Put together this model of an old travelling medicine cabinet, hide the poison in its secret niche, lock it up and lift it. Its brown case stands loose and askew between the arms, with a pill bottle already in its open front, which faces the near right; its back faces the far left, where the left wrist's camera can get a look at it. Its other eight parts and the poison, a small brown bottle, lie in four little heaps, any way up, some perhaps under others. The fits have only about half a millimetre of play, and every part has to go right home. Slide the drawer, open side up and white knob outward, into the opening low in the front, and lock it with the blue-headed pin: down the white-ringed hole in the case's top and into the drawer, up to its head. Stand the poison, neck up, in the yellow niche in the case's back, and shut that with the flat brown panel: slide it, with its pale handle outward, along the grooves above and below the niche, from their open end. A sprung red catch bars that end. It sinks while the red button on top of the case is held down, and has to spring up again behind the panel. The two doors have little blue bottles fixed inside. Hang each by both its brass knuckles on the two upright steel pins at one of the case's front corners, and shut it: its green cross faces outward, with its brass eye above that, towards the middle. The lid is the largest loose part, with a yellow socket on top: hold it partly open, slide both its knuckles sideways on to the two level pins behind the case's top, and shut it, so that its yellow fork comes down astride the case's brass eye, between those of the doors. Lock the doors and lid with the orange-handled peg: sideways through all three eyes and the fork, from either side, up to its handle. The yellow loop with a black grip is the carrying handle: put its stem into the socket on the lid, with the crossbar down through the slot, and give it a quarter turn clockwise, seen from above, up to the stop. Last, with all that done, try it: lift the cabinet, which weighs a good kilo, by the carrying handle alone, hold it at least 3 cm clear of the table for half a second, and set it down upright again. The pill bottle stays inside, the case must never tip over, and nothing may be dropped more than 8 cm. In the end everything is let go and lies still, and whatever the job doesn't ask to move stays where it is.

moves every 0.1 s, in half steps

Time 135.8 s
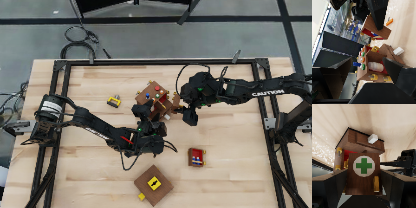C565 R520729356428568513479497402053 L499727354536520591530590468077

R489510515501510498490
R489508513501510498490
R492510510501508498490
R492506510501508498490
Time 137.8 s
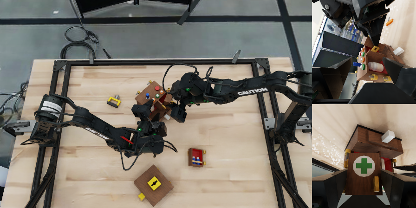C565 R513734363433571523467500405053 L499727354536520591530590468077

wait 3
R500502498
R500506498500498498490
R502506500
R500506500
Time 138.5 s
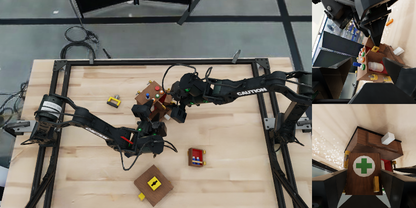C565 R513734363434571523468500405053 L499727354536520591530590468077

R500506500
R500506500
R500506500
R502508500
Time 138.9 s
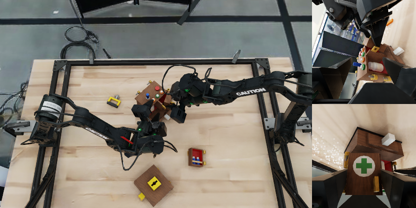C565 R513735363434571523468500405053 L499727354536520591530590468077

R502508500
R502508500
R500506500
R500508500
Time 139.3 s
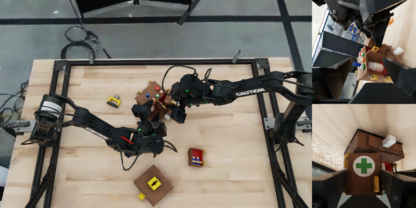C565 R513736363434571523468500405053 L499727354536520591530590468077

R500508500
R502508500
R500504500
R502506500
